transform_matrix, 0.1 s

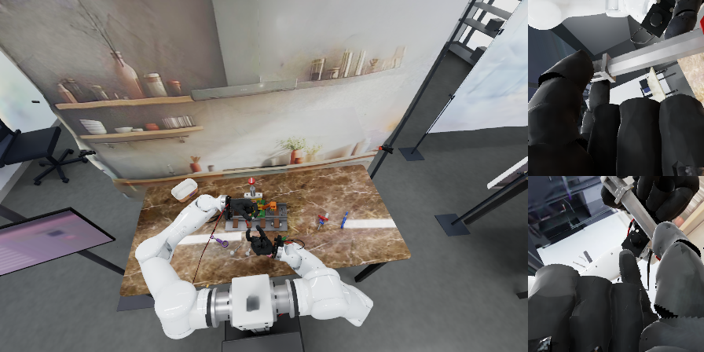R 332 -8 290, 88 31 35, 39 -90 -19, 28, tips 7 -123 208, 15 -162 192, -24 -127 100, -12 -128 91, 9 -120 81. L 353 -14 372, -89 -43 16, 40 -90 -20, 9, tips -15 133 199, -9 144 187, -28 125 101, -16 123 93, 2 118 87. Camera -116 -40 1262, 62 -4 -79, -9 -100 -2
right matrix: -0.253 0.391 0.885 0.332 -0.308 -0.900 0.310 -0.008 0.917 -0.194 0.348 0.290; gripper: 0.028; thumb: 0.007 -0.123 0.208; index: 0.015 -0.162 0.192; middle: -0.024 -0.127 0.100; ring: -0.012 -0.128 0.091; little: 0.009 -0.120 0.081
left matrix: -0.226 0.397 -0.890 0.353 0.118 -0.895 -0.429 -0.014 -0.967 -0.202 0.155 0.372; gripper: 0.009; thumb: -0.015 0.133 0.199; index: -0.009 0.144 0.187; middle: -0.028 0.125 0.101; ring: -0.016 0.123 0.093; little: 0.002 0.118 0.087

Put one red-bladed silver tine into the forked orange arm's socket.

right matrix: -0.238 0.388 0.890 0.346 -0.308 -0.900 0.309 -0.002 0.921 -0.200 0.334 0.297; gripper: 0.031; thumb: 0.008 -0.124 0.207
left matrix: -0.228 0.396 -0.890 0.353 0.118 -0.896 -0.428 -0.014 -0.967 -0.202 0.157 0.372; gripper: 0.000; thumb: -0.015 0.134 0.199
